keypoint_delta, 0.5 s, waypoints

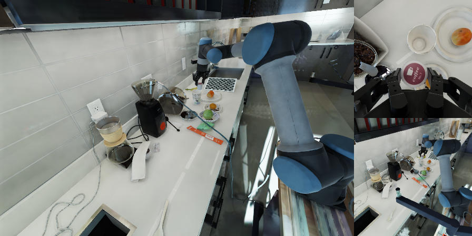R 142 374 1044, -10 98 19, 90 0 44, 47. Camera 591, -5 54 84, 100 8 0

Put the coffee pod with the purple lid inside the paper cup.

R481531578551499537484499484
